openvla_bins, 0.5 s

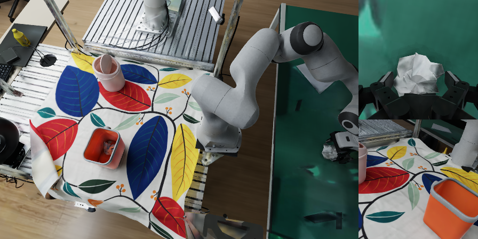R 750 155 1009, 0 41 91, -1 -91 41, 85. Camera 998, 0 -42 -91

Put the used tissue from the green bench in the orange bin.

128 128 128 128 128 128 255
